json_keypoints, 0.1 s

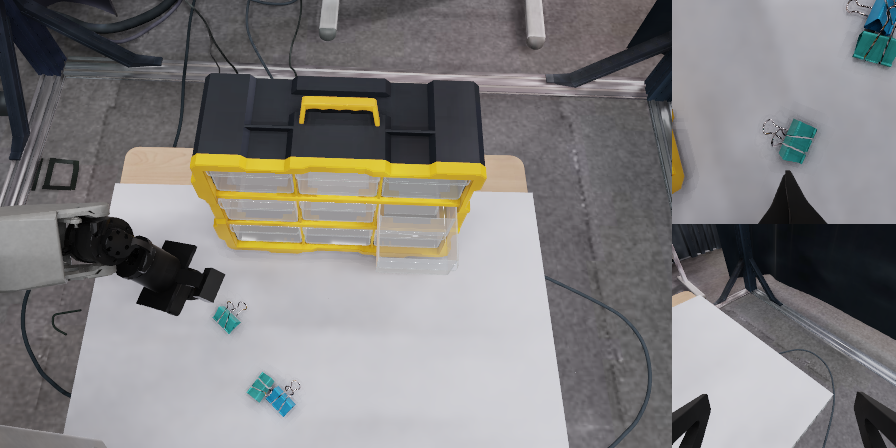R 440 -236 230, 93 2 -37, 2 -100 0, 89. L 302 240 100, 29 -38 -88, -86 -50 -6, 0. Camera 293 -88 948, 26 31 -91, 76 -65 0
{"right": {"points": [329.1, -238.8, 274.6, 439.2, -181.7, 229.9, 441.5, -291.0, 229.6]}, "left": {"points": [267.3, 285.3, 206.0, 293.1, 235.0, 99.7, 310.3, 245.0, 101.0]}}

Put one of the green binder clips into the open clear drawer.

{"right": {"points": [329.1, -238.8, 274.6, 439.2, -181.4, 229.9, 441.5, -291.3, 229.6]}, "left": {"points": [272.3, 284.0, 207.8, 288.7, 231.9, 99.8, 317.8, 246.8, 102.0]}}
